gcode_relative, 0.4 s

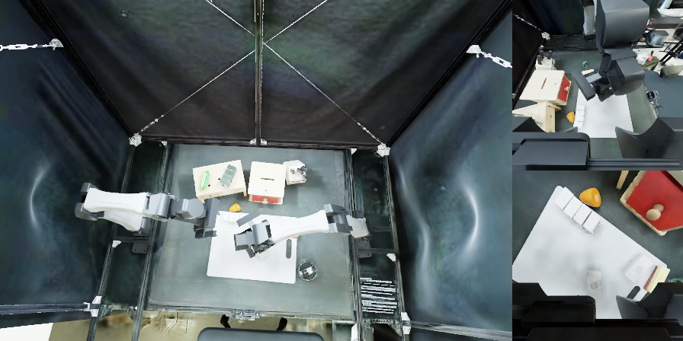R -79 -46 79, 20 8 -98, 51 -86 3, 74. L -24 127 234, -4 -73 -68, -100 7 -1, 74. Camera -275 -29 1353, 38 1 -92, 2 -100 0

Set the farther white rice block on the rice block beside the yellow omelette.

T1 G91 G1 X0.6 Y-1.4 Z0.3 A-0.2 B0.1 C0.0 S74.0
